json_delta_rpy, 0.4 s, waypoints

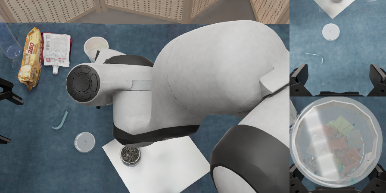R 445 99 66, 39 -10 -92, -27 -96 -1, 83. L 289 319 205, -5 -42 -91, -99 12 0, 85. Camera 71 7 896, 39 2 -92, 5 -100 0

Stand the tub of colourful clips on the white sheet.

{"right": {"position": {"x": -85.5, "y": -61.7, "z": 11.6}, "rotation": {"roll": -0.2, "pitch": -0.3, "yaw": -25.2}, "grip": 0.70}, "left": {"position": {"x": -0.1, "y": -0.1, "z": 0.0}, "grip": 0.99}}
